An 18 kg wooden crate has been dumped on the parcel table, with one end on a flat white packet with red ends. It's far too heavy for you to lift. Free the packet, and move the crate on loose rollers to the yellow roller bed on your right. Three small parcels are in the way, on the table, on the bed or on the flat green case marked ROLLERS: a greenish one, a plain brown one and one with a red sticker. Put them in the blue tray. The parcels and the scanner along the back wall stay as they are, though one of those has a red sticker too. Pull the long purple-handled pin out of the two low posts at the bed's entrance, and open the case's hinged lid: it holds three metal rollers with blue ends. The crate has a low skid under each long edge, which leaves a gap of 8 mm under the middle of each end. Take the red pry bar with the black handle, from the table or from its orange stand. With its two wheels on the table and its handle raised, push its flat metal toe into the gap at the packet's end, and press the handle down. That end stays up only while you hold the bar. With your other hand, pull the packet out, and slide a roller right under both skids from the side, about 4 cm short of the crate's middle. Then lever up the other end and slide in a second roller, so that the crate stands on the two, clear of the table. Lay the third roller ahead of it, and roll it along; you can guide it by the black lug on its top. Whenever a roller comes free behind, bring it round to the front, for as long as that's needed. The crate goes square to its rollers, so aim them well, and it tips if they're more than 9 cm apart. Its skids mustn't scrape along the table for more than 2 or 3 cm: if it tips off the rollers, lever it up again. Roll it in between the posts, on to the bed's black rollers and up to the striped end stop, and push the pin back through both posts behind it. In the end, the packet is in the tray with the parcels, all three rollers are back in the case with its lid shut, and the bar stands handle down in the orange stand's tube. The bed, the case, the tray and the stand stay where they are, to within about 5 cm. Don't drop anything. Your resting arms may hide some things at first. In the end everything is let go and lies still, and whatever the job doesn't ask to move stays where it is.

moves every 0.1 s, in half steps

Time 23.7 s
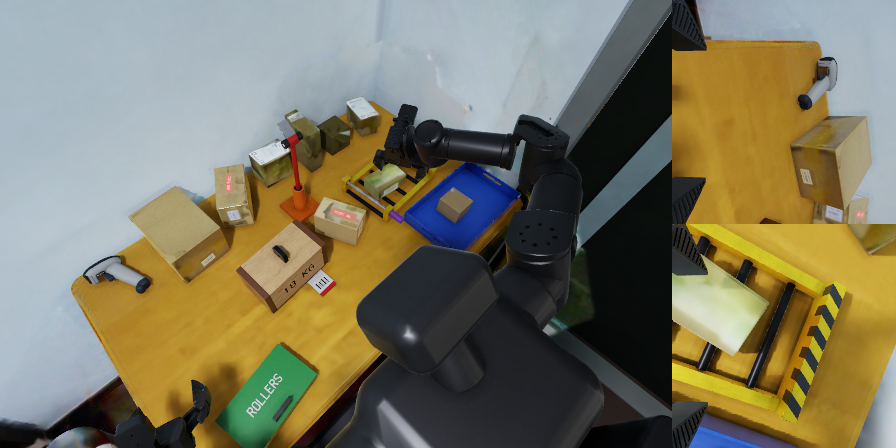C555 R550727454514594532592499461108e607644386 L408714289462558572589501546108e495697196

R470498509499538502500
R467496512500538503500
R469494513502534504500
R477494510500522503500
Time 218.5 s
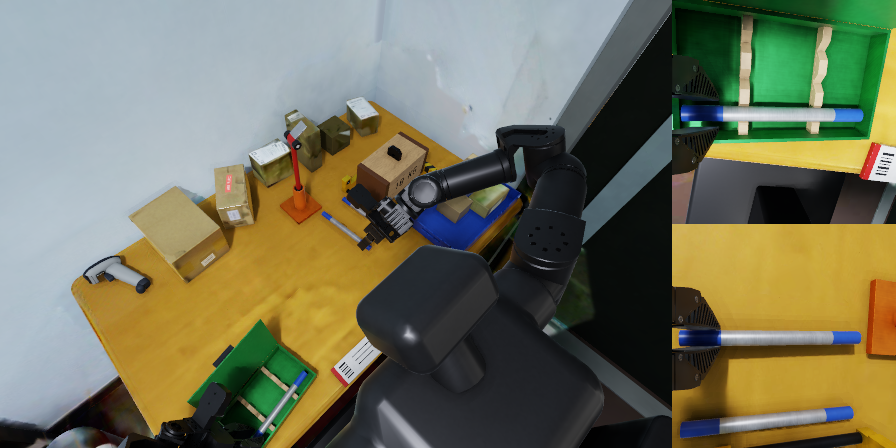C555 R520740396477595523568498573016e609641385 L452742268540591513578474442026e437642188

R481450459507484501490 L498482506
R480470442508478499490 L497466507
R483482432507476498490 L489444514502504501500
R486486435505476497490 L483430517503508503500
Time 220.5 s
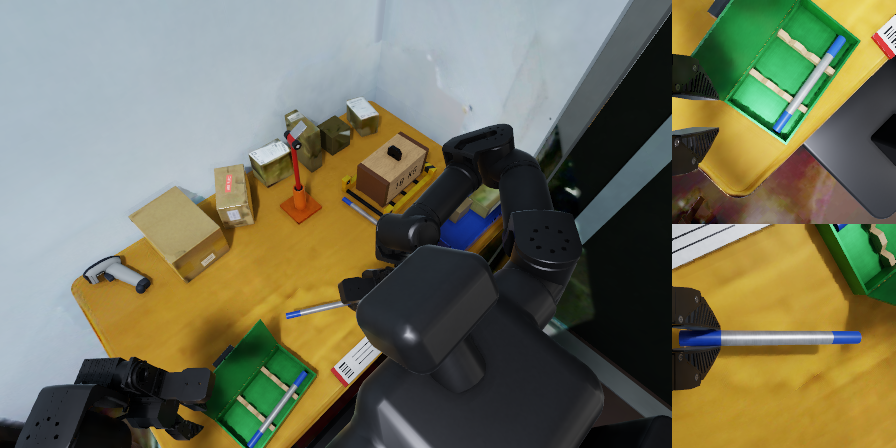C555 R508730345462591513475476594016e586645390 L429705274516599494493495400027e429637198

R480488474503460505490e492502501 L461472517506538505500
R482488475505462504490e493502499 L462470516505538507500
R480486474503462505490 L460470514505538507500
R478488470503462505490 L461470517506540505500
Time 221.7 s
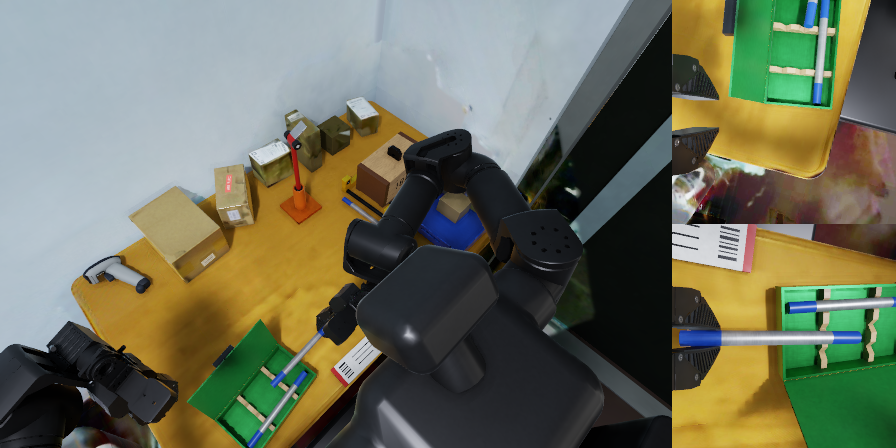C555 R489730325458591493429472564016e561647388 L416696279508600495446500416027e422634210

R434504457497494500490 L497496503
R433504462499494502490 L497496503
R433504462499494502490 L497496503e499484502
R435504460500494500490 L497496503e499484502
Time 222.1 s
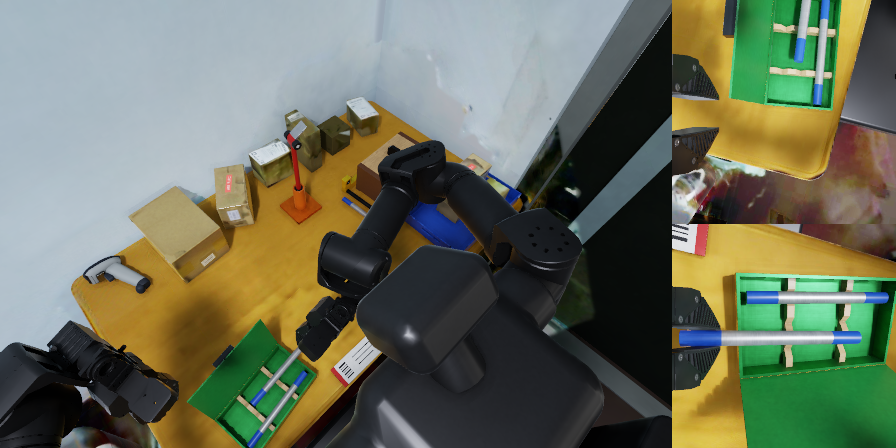C555 R477732317459591490426474561016e548650383 L416696279508600495446500416027e422633210

R435502460500494500490 L496496499
R436502464499494502490
R441502471499496502490
R461502481
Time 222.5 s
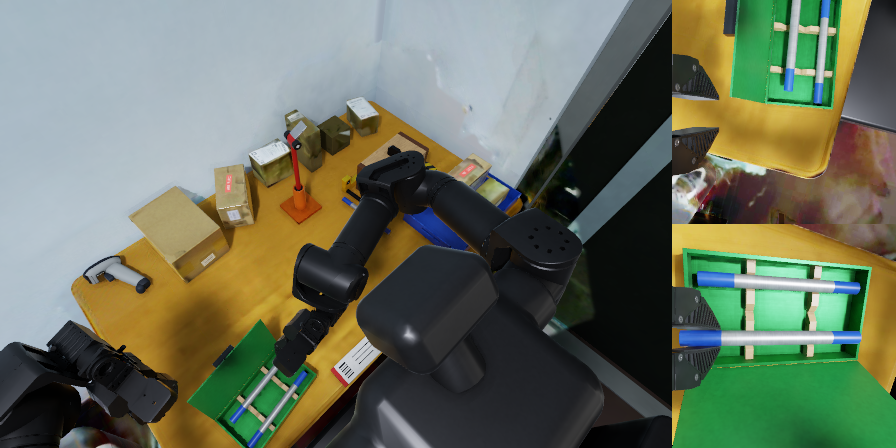C555 R465734310460591488423474559016e538650376 L415696279508600495446500416027e422633210

R475512490500498500490
R481520495
R490516500
R496514499 Le499486502
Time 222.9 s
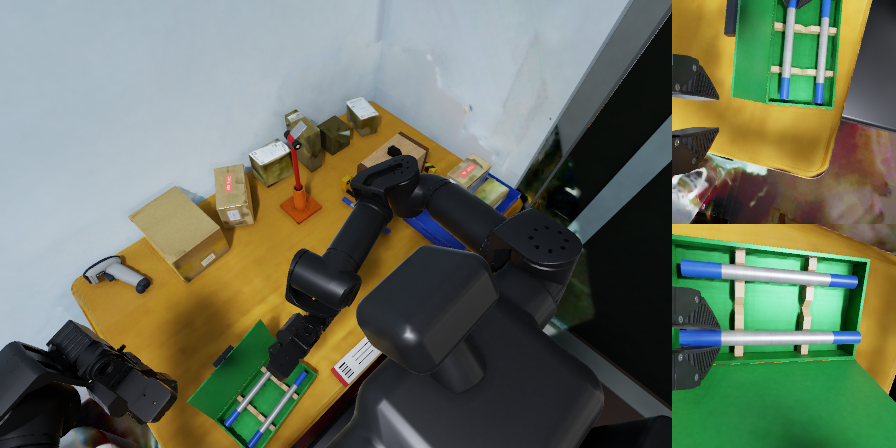C555 R462737309460591487423474558016e535651374 L415696279507600495446500416027e422632211

R496516502 Le499484502
R497516503e505518497
R499514502e505520497
R496506499
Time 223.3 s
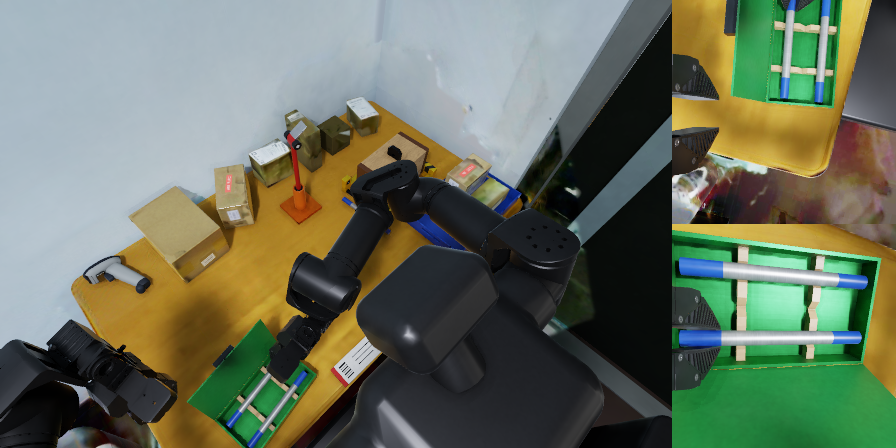C555 R462740309461591488423474558016e536654374 L415695279507600495446500416027e422631211

R493502502
R490504502
R495510503
R499508502
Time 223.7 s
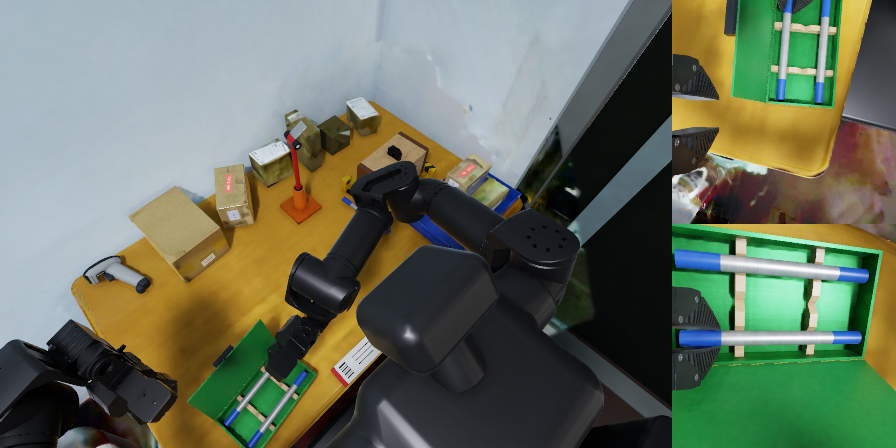C555 R461742310460591487423474558016e536654374 L415695279507600495446500416027e422630211

hold
Le499488502
Le500488503
hold
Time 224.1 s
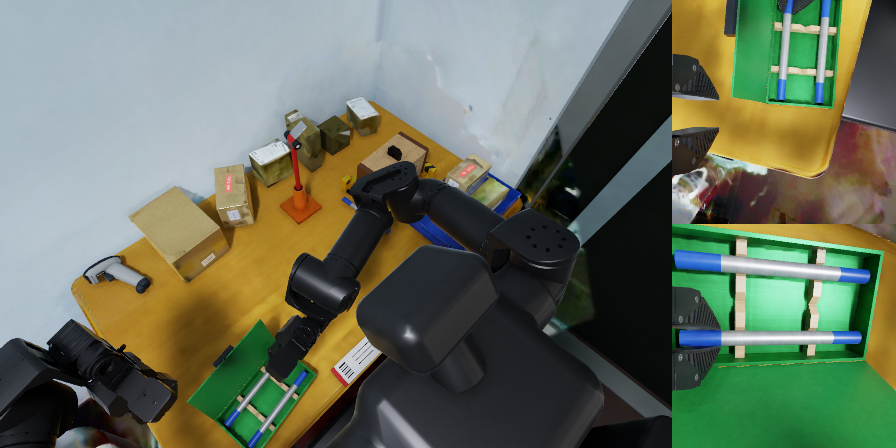C555 R461742310460591487423474558016e536655374 L415695279507600495446500416027e422629211

hold
hold
hold
R500500500500498500514
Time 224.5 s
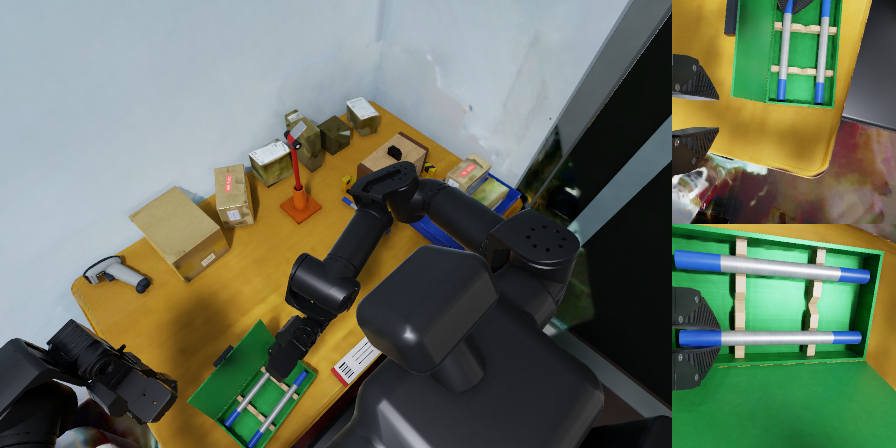C555 R461742309460591487423474558016e536655374 L415695279507600495446500416027e422629211

R500500500500498500512
R500500503500500500509
hold
hold
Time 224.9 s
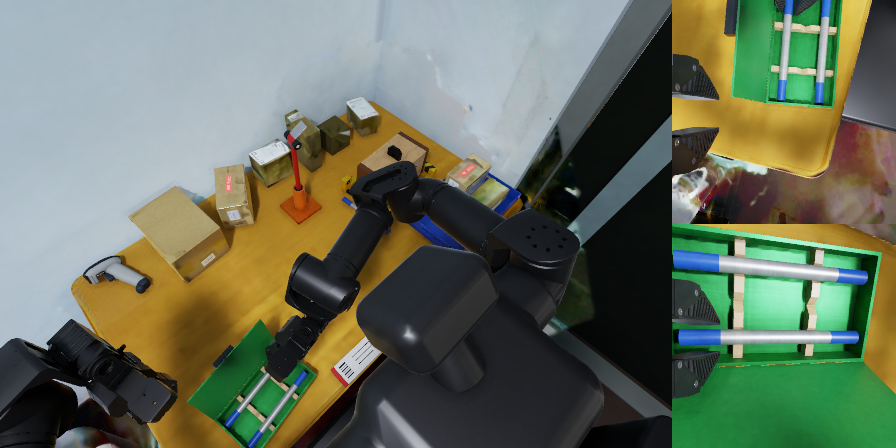C555 R461742309460591487423474558026e536654374 L415695279507600495446500416027e422629211

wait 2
R504486498
R507472495
R505444497
R510426500500504503500
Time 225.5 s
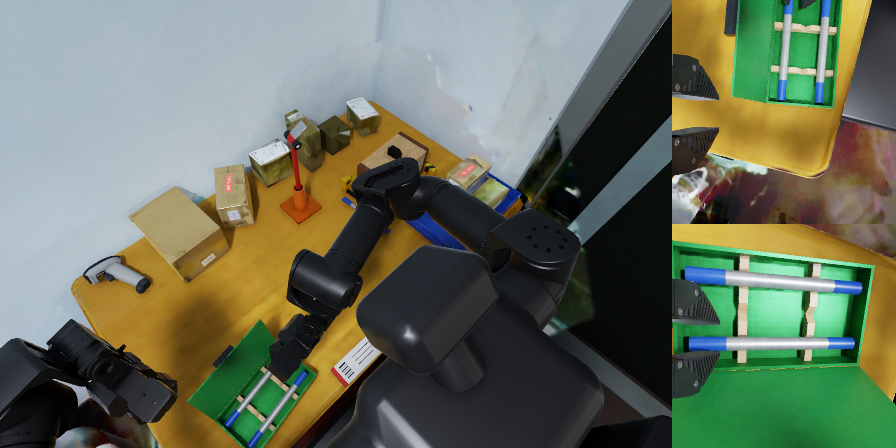C555 R464736309462591487422476558026e537653375 L415695279507600495446500416027e422629211

R518446525497514503500
R526474547495522503500
R538494559494526501500
R537492556493526502500
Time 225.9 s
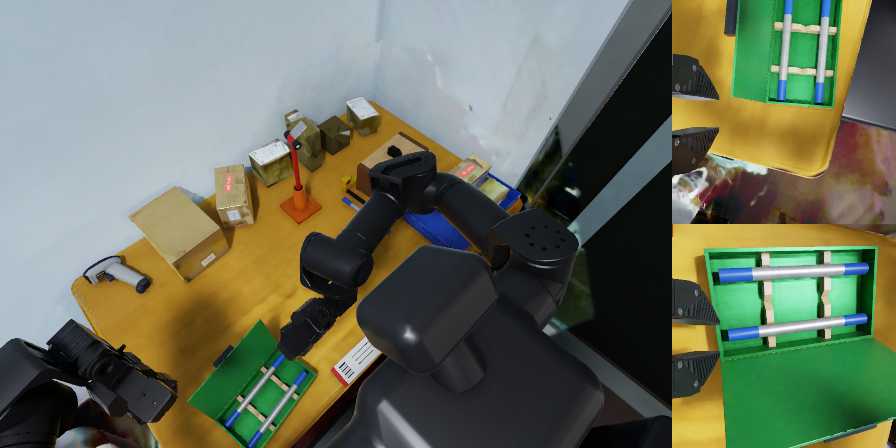C555 R471731318459591491433476570026e546654380 L415695279507600495446500416027e422629211

R537492556493526502500
R537492556493526502500
R536492557493526502500
R536494557494526501500
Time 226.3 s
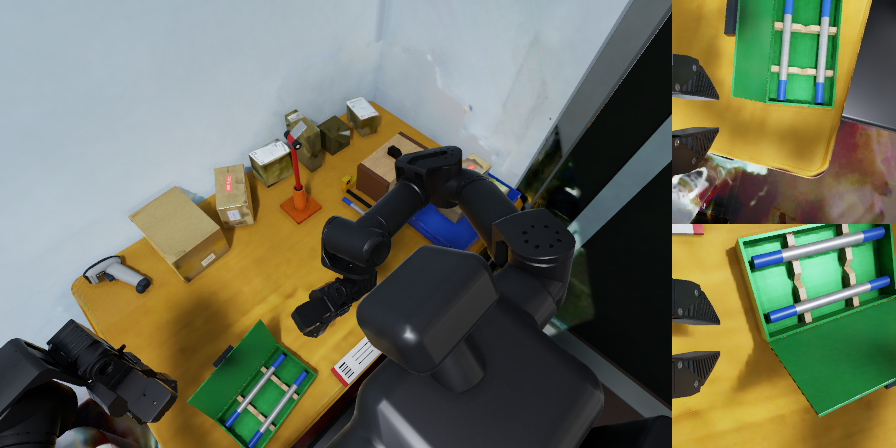C555 R479730330457590495447479582026e561655385 L415695279507600495446500416027e422629211

R536494557496526502500
R536494557495526503500
R539496560495526503500
R539496560495526503500
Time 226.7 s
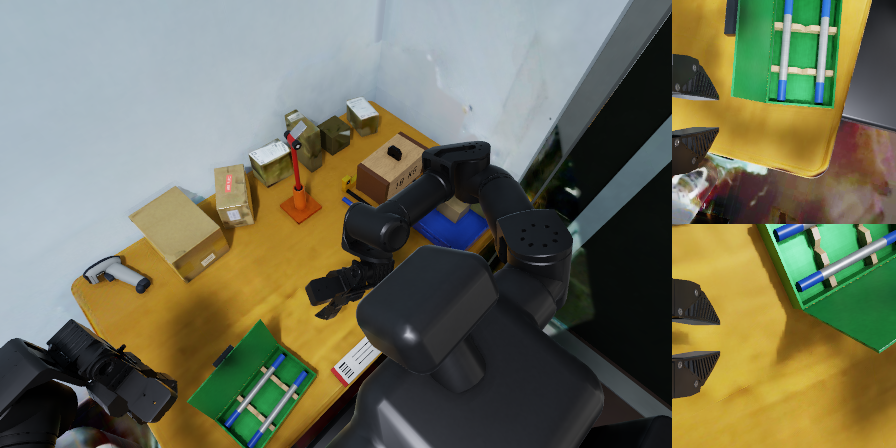C555 R487729342455589500464482591026e577654388 L415695279507600495446500416027e422629211

R538498559496526505500
R539498560496526505500
R539498560496526505500
R538496561496526505500e581494488
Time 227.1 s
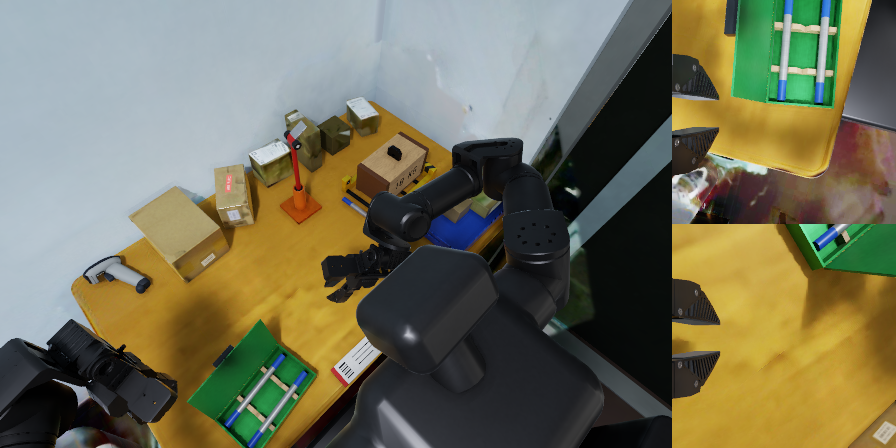C555 R495729353453588506482484597026e593652388 L415695279507600495446500416027e422629211

R539498560496526505500e579492484
R540498558496526505500
R542498559495526503500
R541498561496526505500
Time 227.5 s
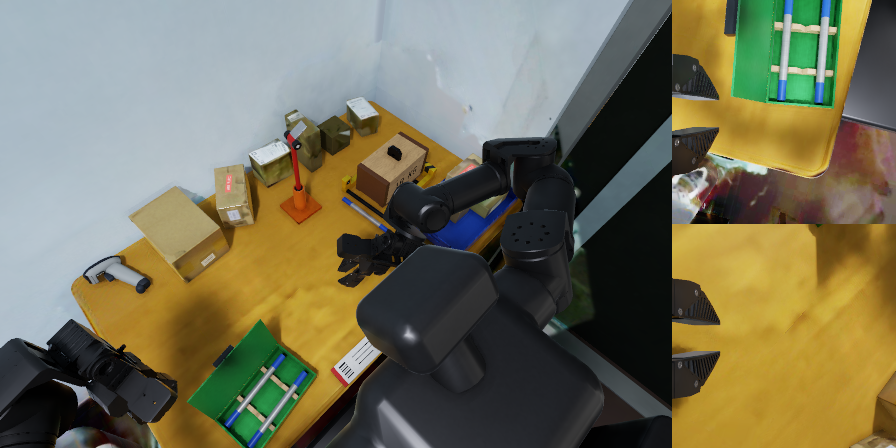C555 R503729365452587511501488599026e607648384 L415695279507600495446500416027e422629211

R541498564497526503500
R542498559497526503500
R539498563496526505500
R541500561496526505500
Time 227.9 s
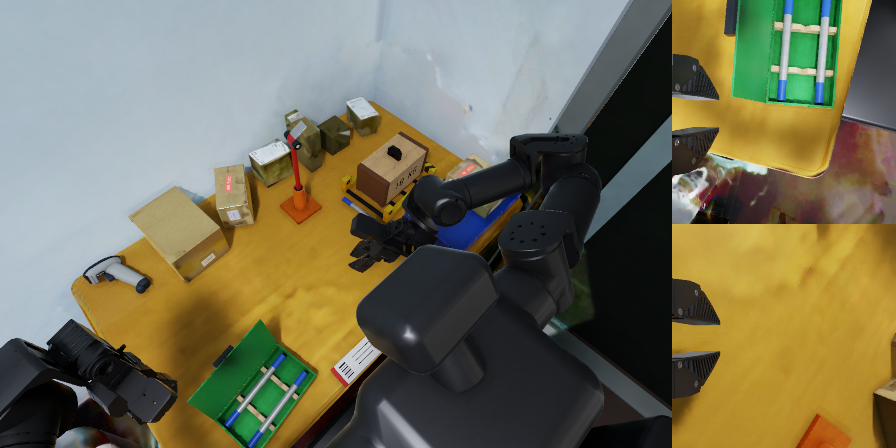C555 R512729377452586517520491598026e618642380 L415695279507600495446500416027e422629211

R543500565497526503500
R544502561497526503500
R545504562497526503500
R549510557497526503500
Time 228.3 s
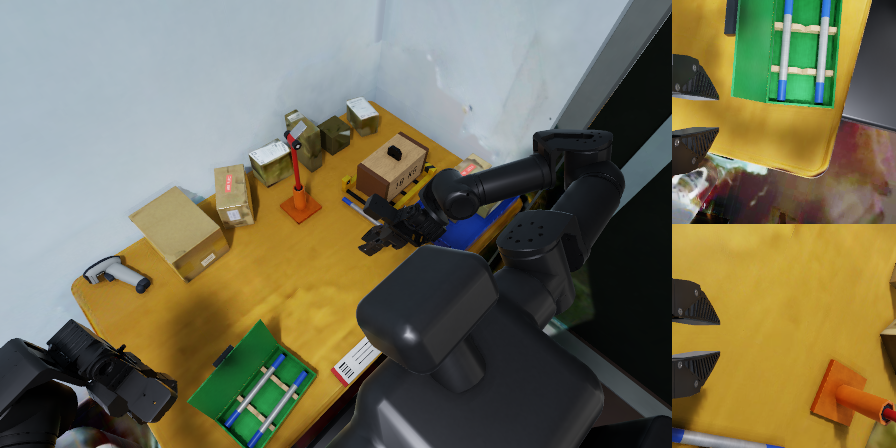C555 R519728390452584525538494592026e626636376 L415695279507600495446500416027e422629211

R548512559497526503500
R547514556497524503500
R546512558499526504500
R545512552499524502500
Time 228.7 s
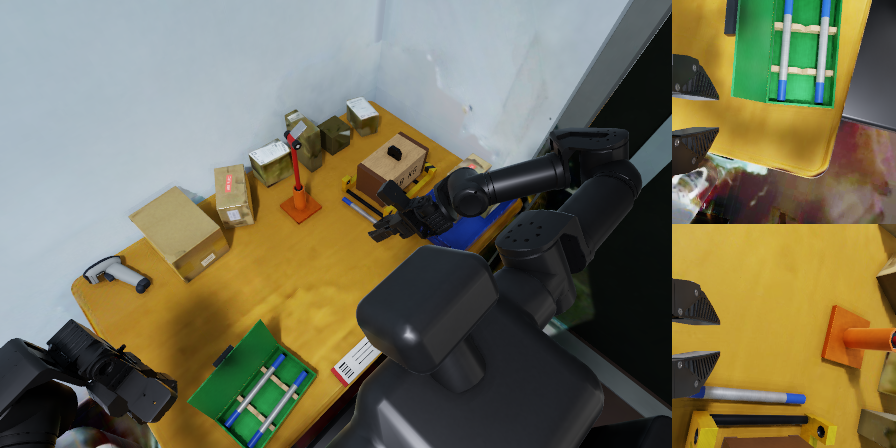C555 R528730402454583532554497584026e630632373 L415695279507600495446500416027e422629211

R531510532497514500500
R523508529499512502500
R525508530500514503500
R527510527500514500500
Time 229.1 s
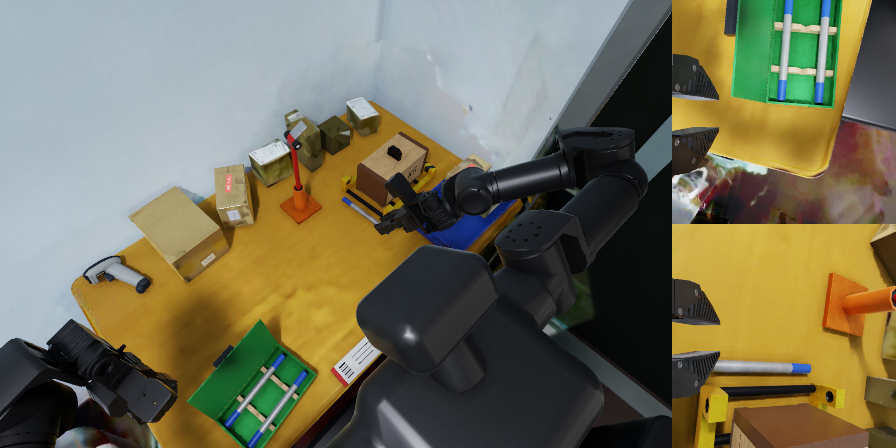C555 R532731408456582536562499578026e631631371 L415695279507600495446500416027e422629211

R522508520500510500500
R514504514500506500500
R514506511500506500500
R513504513499506502500
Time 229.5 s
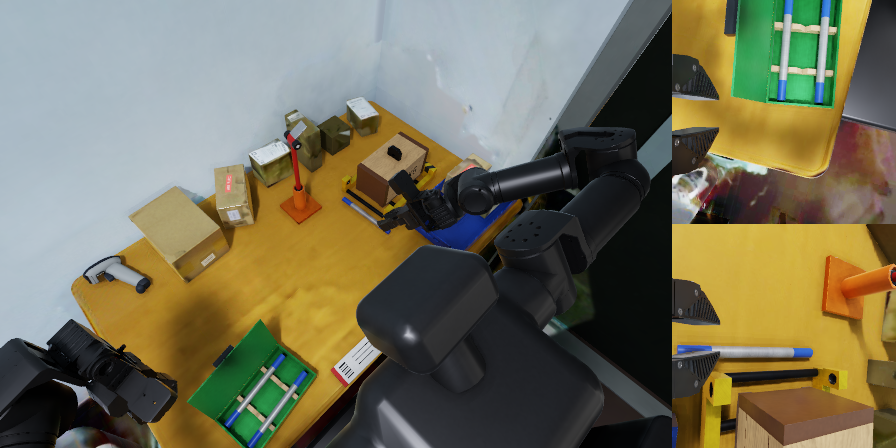C555 R535731411457582538566500575026e632630371 L415695279507600495446500416027e422629211

R513506513498506499500
R513504513500506500500
R508504512500504500500
R510506510500504500500
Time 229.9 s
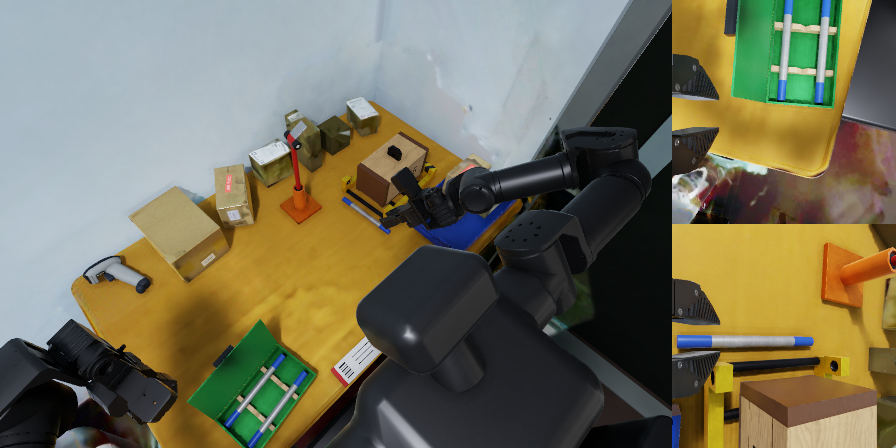C555 R537732414458582540569500573026e632630370 L415695279507600495446500416027e422629211

R506504505
R506504499
R504502501
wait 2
R503516500
